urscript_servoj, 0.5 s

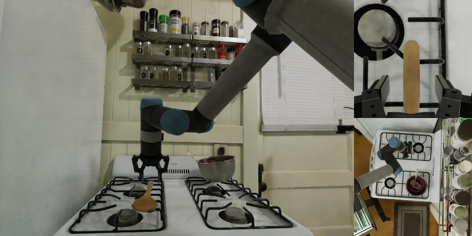R joints -161 -55 95 -144 -101 36, 634 313 58, 29 -10 -95, -32 -95 0, 52. Camera -52 502 229, 92 -39 8, -39 -92 2
servoj([-2.8081, -0.9559, 1.6508, -2.5118, -1.7577, 0.6360])
rq_move(98)

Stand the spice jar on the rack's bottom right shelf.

servoj([-2.8857, -1.0294, 1.6462, -2.3661, -1.6965, 0.6424])
rq_move(96)
